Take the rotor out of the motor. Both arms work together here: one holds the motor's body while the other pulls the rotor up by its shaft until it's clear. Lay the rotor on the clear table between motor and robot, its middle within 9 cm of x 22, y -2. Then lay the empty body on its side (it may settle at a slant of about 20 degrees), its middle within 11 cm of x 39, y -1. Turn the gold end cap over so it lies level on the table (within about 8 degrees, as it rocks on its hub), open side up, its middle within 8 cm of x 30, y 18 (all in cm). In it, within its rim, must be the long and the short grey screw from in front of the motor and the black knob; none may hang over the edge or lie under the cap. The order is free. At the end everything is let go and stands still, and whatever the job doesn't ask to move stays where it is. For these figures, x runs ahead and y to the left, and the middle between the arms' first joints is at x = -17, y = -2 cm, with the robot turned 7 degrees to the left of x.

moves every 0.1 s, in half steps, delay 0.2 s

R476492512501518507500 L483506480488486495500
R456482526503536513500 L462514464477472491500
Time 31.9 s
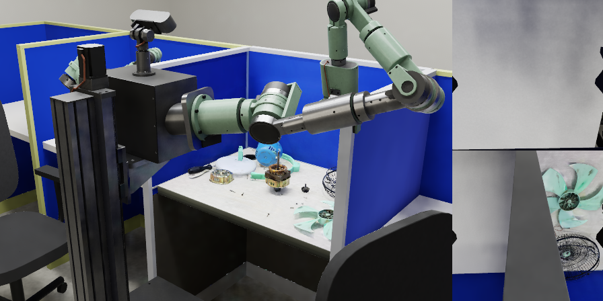C520 R581610587516596521424498565077e606564517 L429677784502600502437503422077e363639785

R434486552502556524500 L441524435459456485500
R418492573502572534500 L427528415447442479500
R432520593499564537500 L422530406440436477500
R452546605499550537500 L425530404438434479500
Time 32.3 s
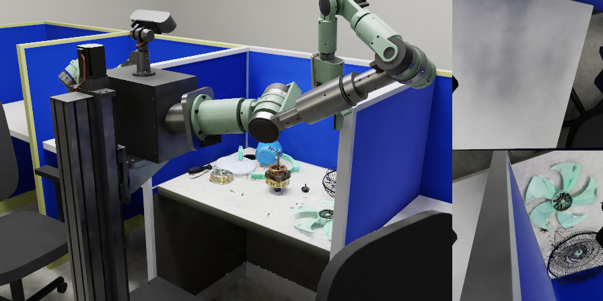C520 R567608597505598519458485590077e599548518 L420680771518595477464484408077e347647775

R467564608498538533500 L433528397435434478500
R477570610496526527500 L440526394432434478500
R478568612495524519500 L456522388431434479500
R474566613494524515500 L470518382430436478500
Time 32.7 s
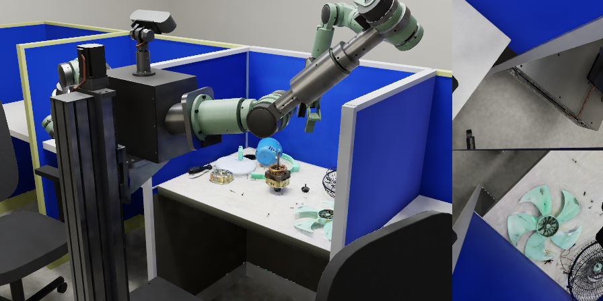C520 R558620620484597519491480598077e595531533 L408684750552571453501444417077e320660741

R468562612495520512500 L502508377427440478500
R465560615495520509500 L529500375422442479500
R464554613494520505500 L554500390422448479500
R461554616494518505500e485496661 L574500402420450475500e554484299
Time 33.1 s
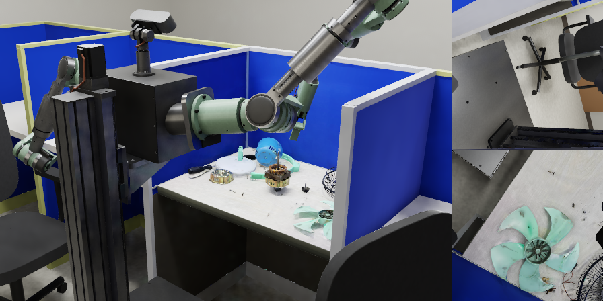C520 R552633644477596519512484598077e595521563 L409685725583533455516408463077e314668694

R457556614495516504500e486514655 L597500422417454472500e567476333
R457556614495516504500 L608504436415456472500
R453556612495514504500 L621506454416460471500
R451558611497512503500 L624508467418464470500e518468446
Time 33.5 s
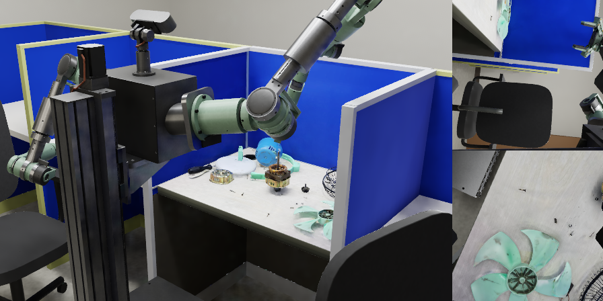C520 R544645669476595518528489595077e590522595 L428684710598493481499404527077e325666659

R449560610497510503500 L626516486412470469500e493490498
R447560609497510503500e469564619 L621532496409478472500
R443560607497508503500e470572611 L617520519415494472500
R443560604498506501500 L607508538419510471500e547560563
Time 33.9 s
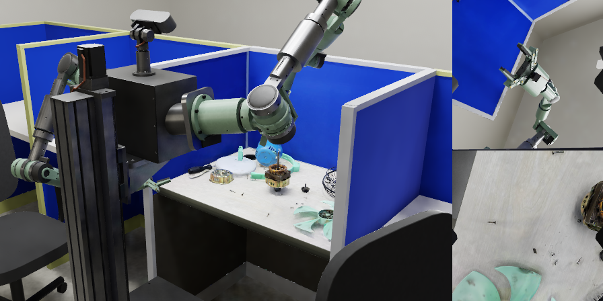C520 R533657693475595519539492592077e582530622 L455687707594469518467443575077e335666650

R439562605500506503500 L579500536442516478500e524552576
R438562604501506502500 L552496525464518485500
R437562602501506502500 L521500513485510494500
R435562603500504503500e450604578 L506502501
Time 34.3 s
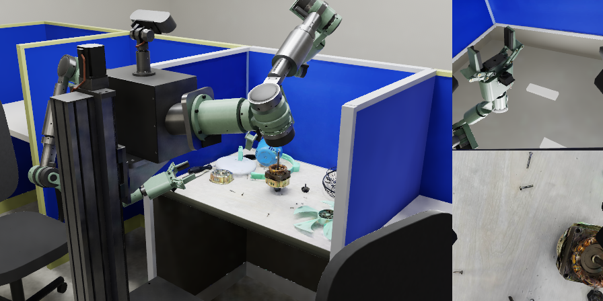C520 R523670716475595520545494589077e574547642 L473688714590464525469490595077e341674660

R437564602500504503500e448616572 L499502496e484502521
R438566601501504502500 L499502496e481502524
R441560588500502500495 L496504495
R444556580498502501495 L498504494
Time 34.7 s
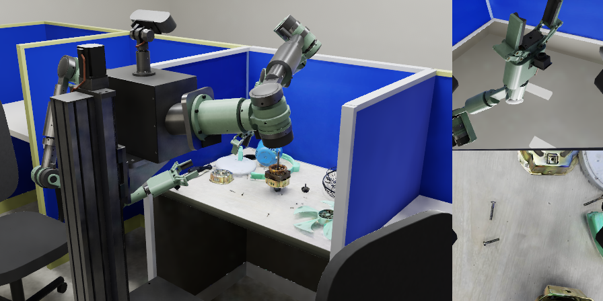C520 R511683738474594522550494586077e562567657 L474687715590463525470491595077e341676665

R460554549 L500502497
R475554520 L499500498
R489534506e495542504
R494516502e506522501
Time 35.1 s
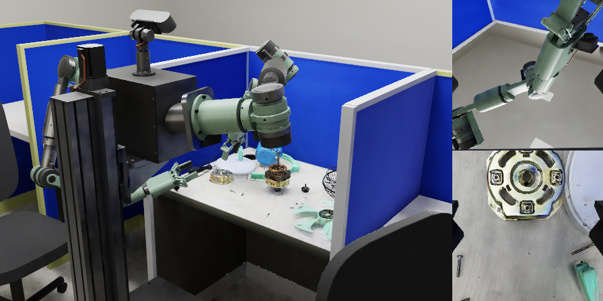C520 R502695749473594521551496586072e550585664 L474688714590463524471490595077e340676666

R497506503
R496504501
R496500501
R495498504
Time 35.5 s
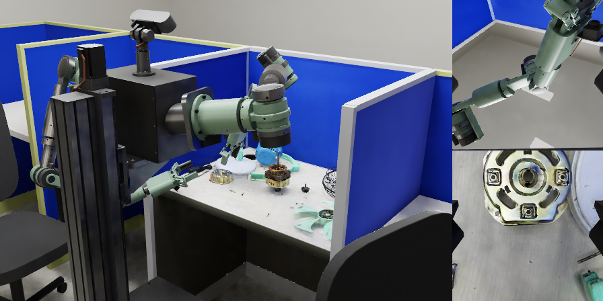C520 R503697749473594521552496586072e549590664 L474688714590463524471490595077e340676666

R497496503
R496496501
R497496503
R497496503
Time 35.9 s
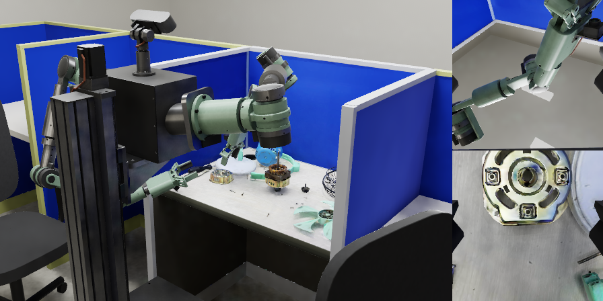C520 R503698750473594521552496586072e549590664 L474688714590463524471490595077e339676666

R497498503
R497498500
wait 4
R503518500503500500500
R506538501
R507558499503500497500
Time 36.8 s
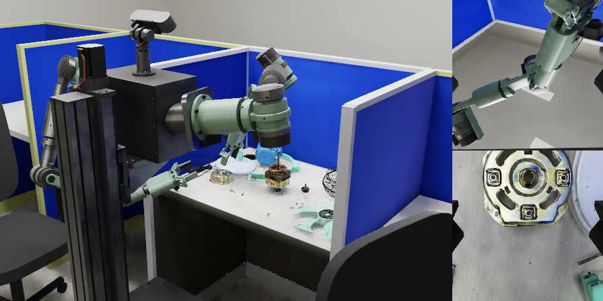C520 R502698750473594522551494586072e549592664 L474688714590463524471490595077e339676666

R504572499
R502560499503498500500
R500544497
R502528499
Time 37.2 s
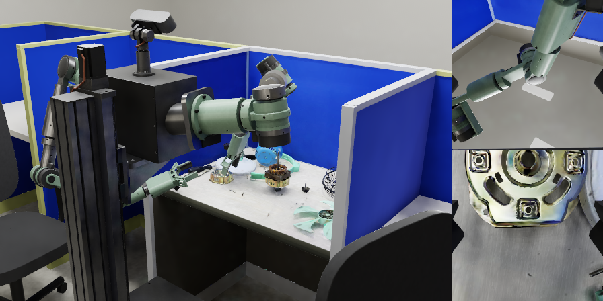C520 R503711750473593523550493586072e549598664 L474688714590463524471490595077e339676666

R498514501
R497510500
R499508498
R500504500500500500492
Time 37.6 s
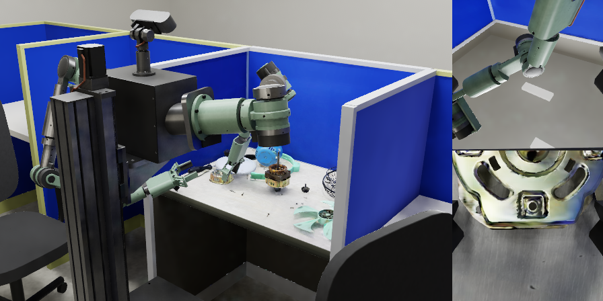C520 R503715750473593524550493586072e549603664 L474688714590463524471490595077e339676666

R500502500500500500492e503510497
R500502500500500500484e503510497
R500500500500500500484
R499500498500500500484
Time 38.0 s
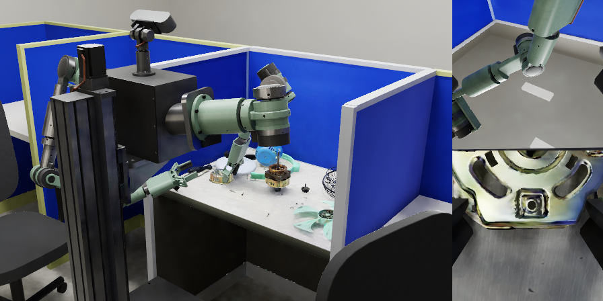C520 R503716750473593524550492586060e548604664 L474688714590463524471490595077e339676666

R499500498500500500484
R500500500500502500492
R500500500500500500492
R491482486500500500492
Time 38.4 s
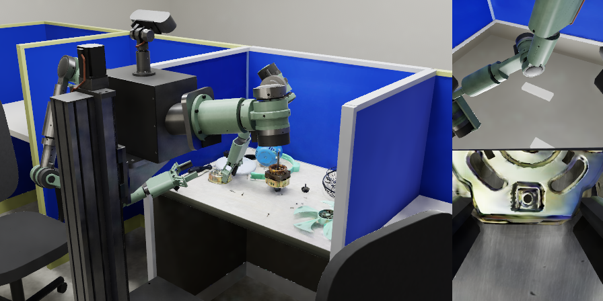C520 R503716750473593524551492586056e549603664 L474688714590463524471490595077e339676666

R484464472
R483444457502488499490
R481434448503478497490
R489422436506452498490
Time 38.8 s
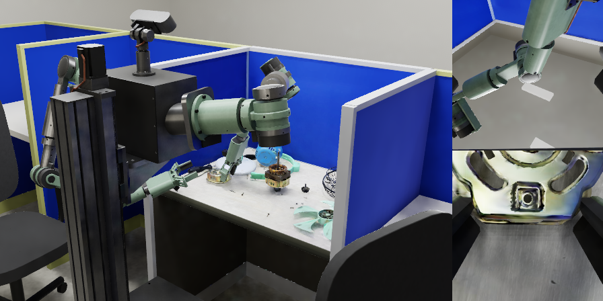C520 R500710743473594523548492588056e554595663 L474688714590463524471490595077e339676666

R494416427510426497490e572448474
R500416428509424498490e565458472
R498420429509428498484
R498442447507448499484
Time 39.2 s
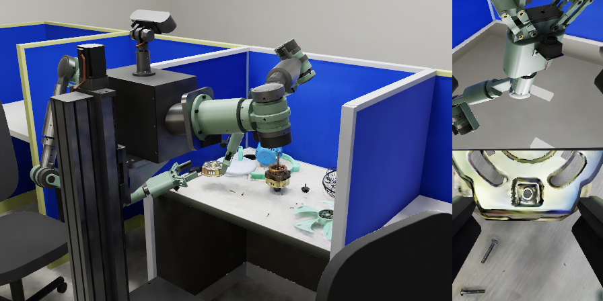C520 R499694729466593514502485599041e565583659 L474688714590463524471490595077e339676666

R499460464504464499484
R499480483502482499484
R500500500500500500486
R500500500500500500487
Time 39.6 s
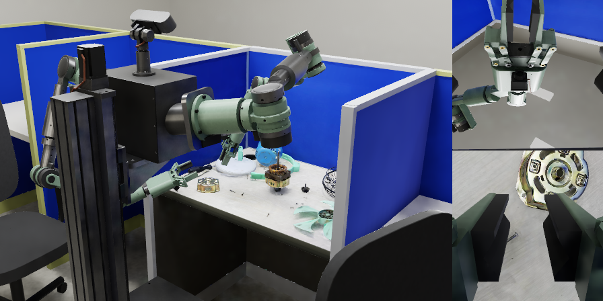C520 R498685720464593507472483595021e570578656 L474688714590463524471490595077e339676666

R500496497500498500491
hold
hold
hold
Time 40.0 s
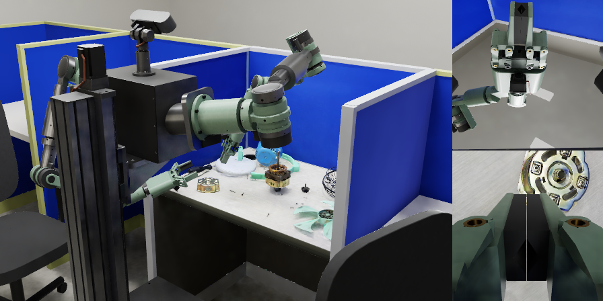C520 R498684721464593507473482595000e569578657 L474688714590463524471490595077e339676666

hold
R490516513497508500522
R482530528493516501522
R468546542490522500540
R460558552487530500540
R465552537490522500540
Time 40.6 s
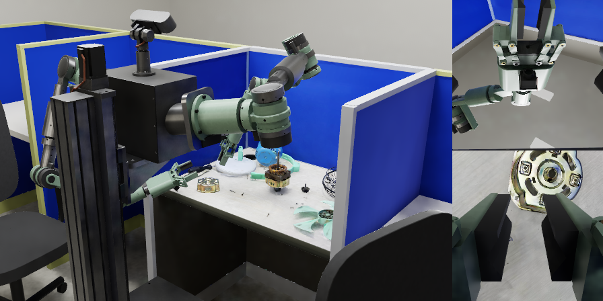C520 R495689727464593507483486598028e564583659 L474688714590463524471490595077e339676666

R478542521493512501526
R489528509497506500512
R494518499499500498505
R500510500
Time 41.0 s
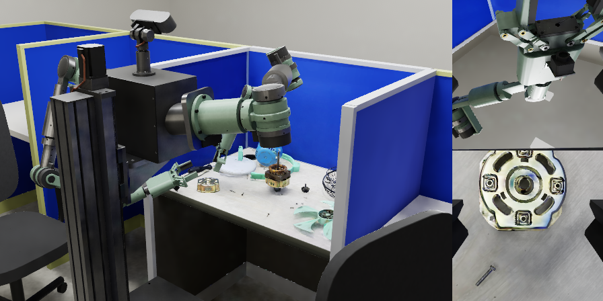C520 R490698733464593507496491600071e553592663 L474688714590463524471490595077e339676666

R499508498
R499504498
Re506510498
Re506508498
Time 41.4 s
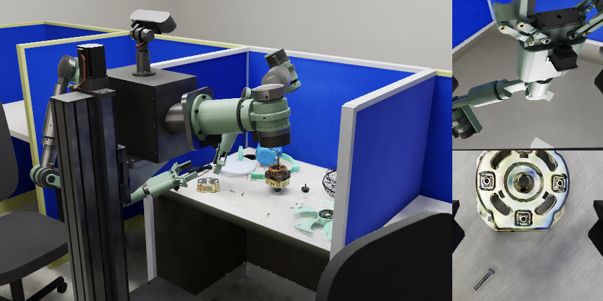C520 R489700732465593506495492600071e552594663 L474688714590463524471490595077e339676666

hold
hold
hold
hold
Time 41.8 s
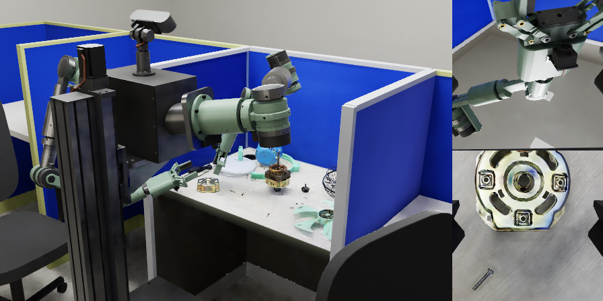C520 R489700732465594506495492600071e553595663 L474688714590463524471490595077e339676666

hold
R507532502498502501500
R515562503494504502500
R513572500493504501500
R503568497
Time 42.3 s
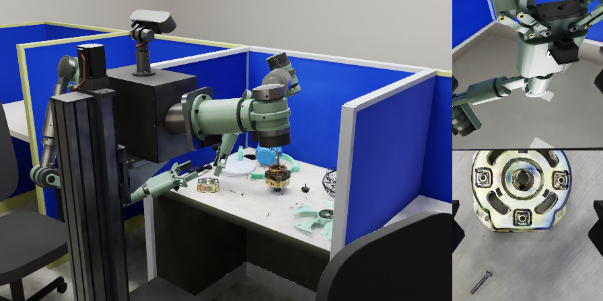C520 R492706733465593505496493600071e551599663 L474688714590463524471490595077e339676666

R499544496
R499522498
R500510500
R499508498
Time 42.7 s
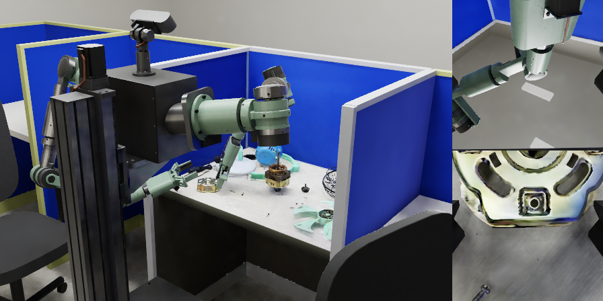C520 R492715733465593503497495600071e548608663 L474688714590463524471490595077e339676666

R500504500500500500492
R500502500500500500492
R500500500500500500484
R500500500500500500484
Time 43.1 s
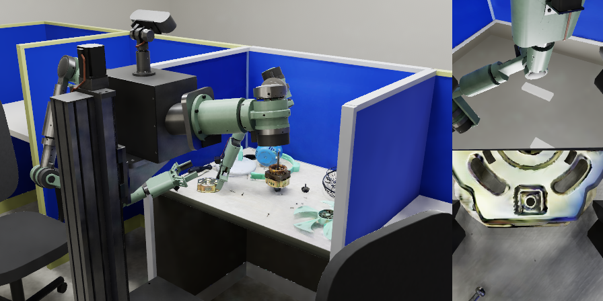C520 R492716732465593503497495600063e547608663 L474688714590463524471490595077e339676666

R500500500500500500484
R500500500500500500484
R500500500500500500492
R500500500500500500492
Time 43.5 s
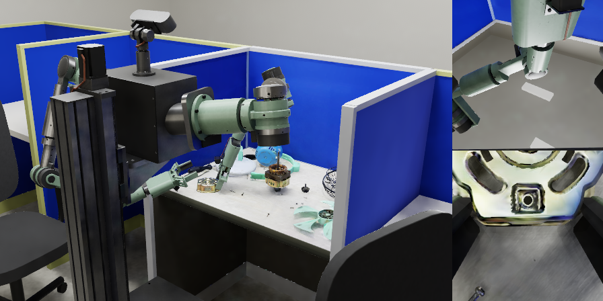C520 R492716733465593503497495600057e548608663 L474688714590463524471490595077e339676666

R500478500500500500492
R500456500
R503468503
R501490502
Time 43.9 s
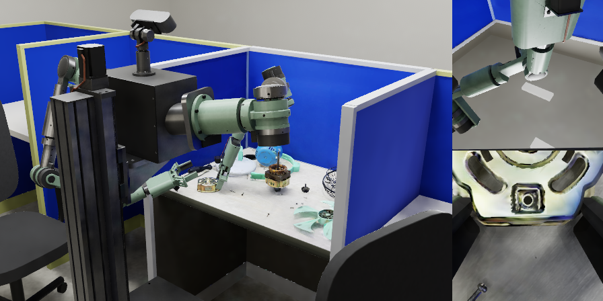C520 R493713733465594504497495600057e548607663 L474688714590463524471490595077e339676666

hold
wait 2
R505478491502494499490
R509458480504488499490
R518436475507484499490
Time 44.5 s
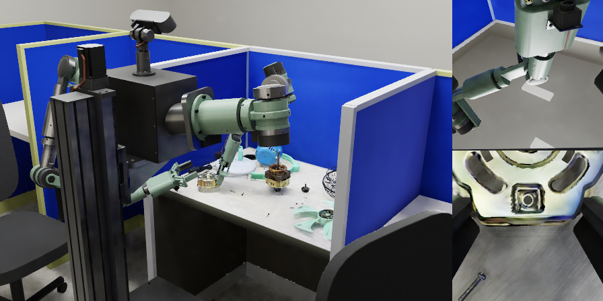C520 R493710731466594503495495600057e552601663 L474688714590463524471490595077e339676666

R521424469508480501490
R523416468510480500490
R520418468510480500490
R518434475507484499490
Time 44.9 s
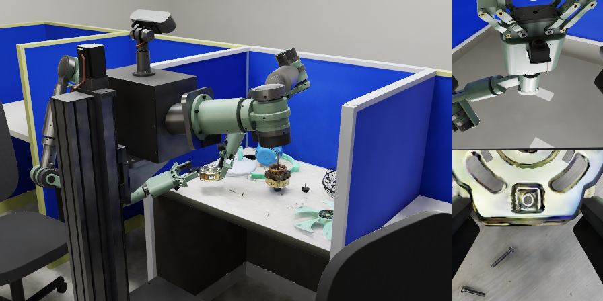C520 R496696724465594503481490598057e562590660 L474688714590463524471490595077e339676666

R513448481504488499490
R508474491503494500490
R503492497
hold
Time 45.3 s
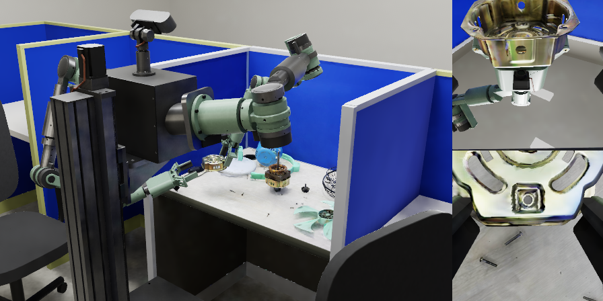C520 R499684721465594504473486595057e568580657 L474688714590463524471490595077e339676666

hold
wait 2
L522484498502504499500
L541466497503508500500
L547466503503506500500
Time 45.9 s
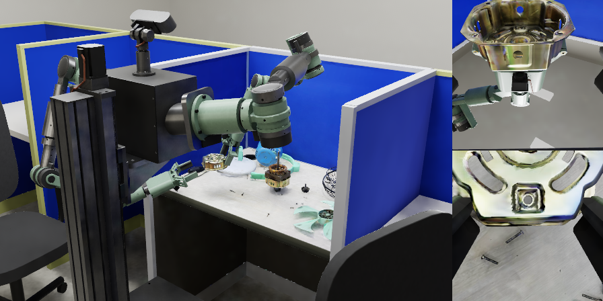C520 R499684720465594504473486595057e569580657 L475687714590464523472490595077e340677667

L542478507
L524490504
L506496501
L500500500500500500492
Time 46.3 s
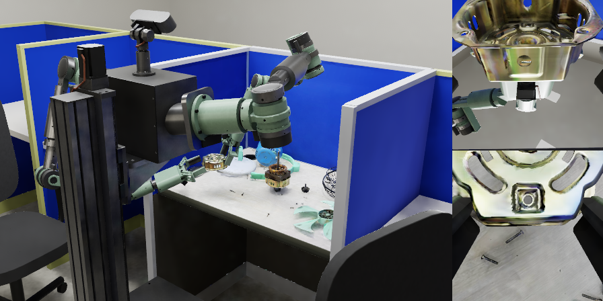C520 R499684720465594504473486595057e569580657 L483682715591463520474488596077e342679670

L500500500500500500492
L500500500500500500484
L500500500500500500484
L500500500500500500484
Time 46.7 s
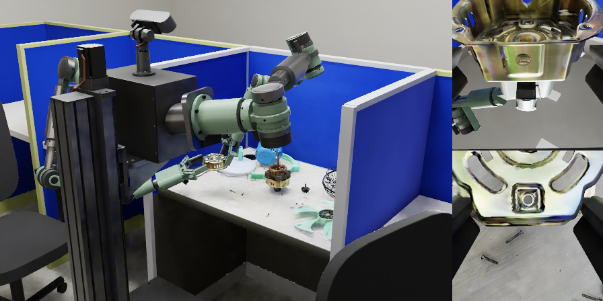C520 R499684720465594504473486595057e569580657 L483682715591463520474488596065e342679670

L500500500500500500484
L500500500500500500492
L500500500500500500492
L500500500500500500492
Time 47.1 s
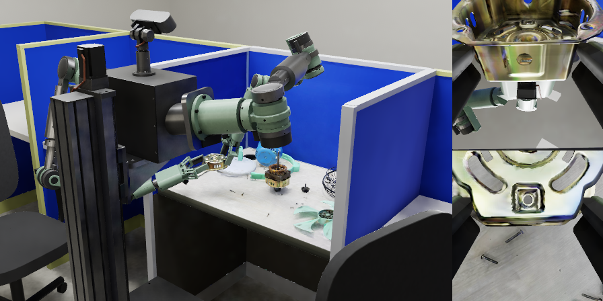C520 R499684720465594504473486595057e569580657 L483682715591463520474488596056e342679670

hold
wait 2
R500500500500500500515
R500500500500500500515
R500500500500500500513
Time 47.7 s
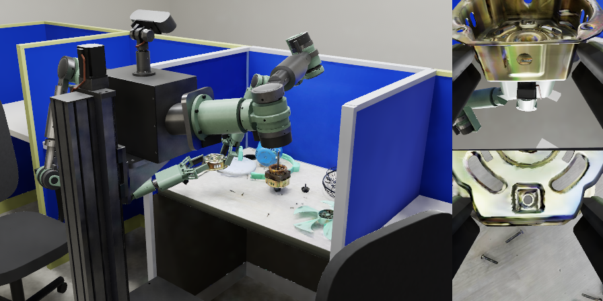C520 R499684720465594504473486595057e569580657 L483682715591463520474488596056e342679670

hold
hold
hold
hold
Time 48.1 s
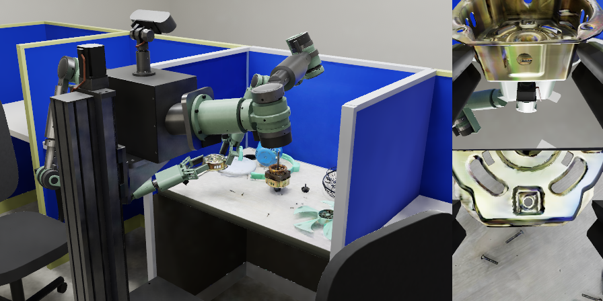C520 R499684720465594504473486595070e570578656 L483682715591464520474488596056e342679670

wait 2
R510472500
R522446498
R552438516503510497500
R578440531506518498500
R602452548506528498500 L500502500518496509490
R618466558507536496500 L500506503534490519490
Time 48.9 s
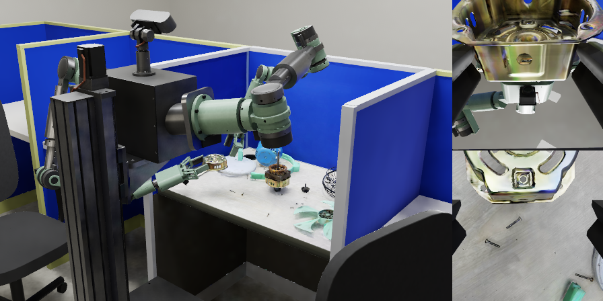C520 R507673723465593508478484596070e574573653 L483682715591464520474488596056e342679670

R624474561509538495500 L498508507557482531490
R622476560509538498500 L497510505573478541490e456482500
R627484553507546499500 L495512507580476546490e456478497
R631496545504554499500 L495512507582476546490
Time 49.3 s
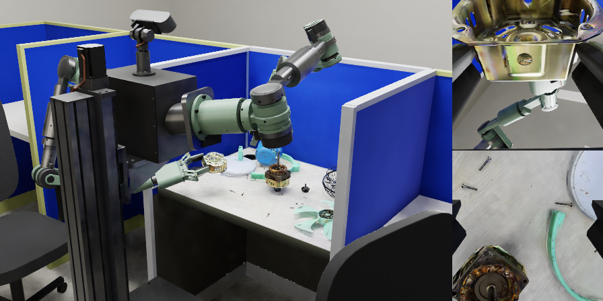C520 R532666735471593522505479598070e583568647 L483683716595476519470446579056e338676667

R629524521501566504494 L495514509585476546490
R624546499498576510494 L496514511585478546490
R604574468493580514489 L496518517585482549490e483488498
R582592448491582518494e531498474 L494520521583484550490e479498522
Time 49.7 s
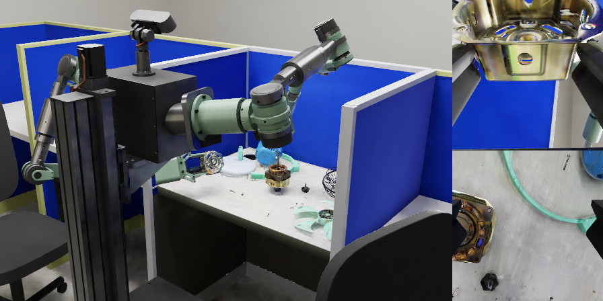C520 R561670741483592534553480582064e590567642 L482687718596496528489403523056e332672666

R567598437490578519490e523500481 L492528528583488553490
R560596435490578519494 L494534531582492554490
R544582450492556515493 L494538539581500557490
R532570466495536509500 L493542542577502561490e516532635
